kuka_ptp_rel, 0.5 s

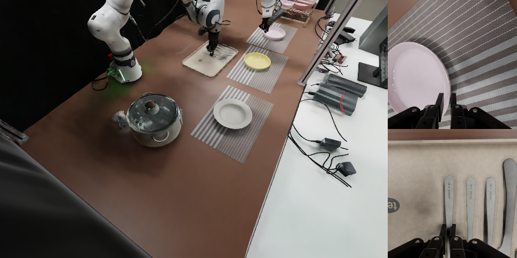R joints 14 41 40 -114 -41 140 -97, 351 -48 21, 1 -1 -100, 8 100 -1, 8. L joints -16 29 -4 -114 38 141 -20, 604 391 64, 17 32 -93, -45 -81 -37, 14. Camera 825 -1094 762, -28 47 -84, 86 52 0

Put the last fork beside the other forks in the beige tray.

R: PTP_REL {A1 -0.20, A2 0.10, A3 0.16, A4 -0.02, A5 -0.18, A6 -0.03, A7 -0.03}
R: GRIP(2.2)
L: PTP_REL {A1 0.00, A2 -0.02, A3 0.00, A4 0.00, A5 0.00, A6 -0.11, A7 0.00}
L: GRIP(13.9)
